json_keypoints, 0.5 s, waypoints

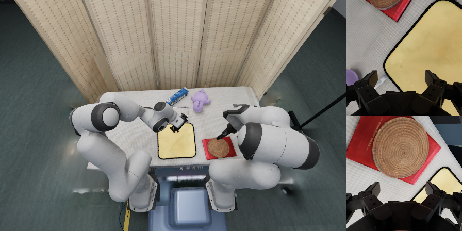R 306 -283 106, -5 42 -91, -64 68 35, 84. L 379 -13 115, 10 -42 -90, -66 65 -38, 85. Camera -172 40 1135, 53 1 -85, 0 -100 -1
{"right": {"points": [311.1, -333.2, 214.9, 339.2, -318.2, 87.9, 271.9, -247.1, 124.4]}, "left": {"points": [367.0, 37.3, 223.7, 344.3, 20.6, 95.8, 413.8, -47.1, 135.2]}}

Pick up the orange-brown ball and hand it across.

{"right": {"points": [338.7, -268.1, 241.7, 389.0, -220.9, 130.5, 289.9, -192.0, 147.1]}, "left": {"points": [446.3, 232.3, 207.0, 396.5, 183.7, 96.1, 496.4, 157.0, 112.3]}}
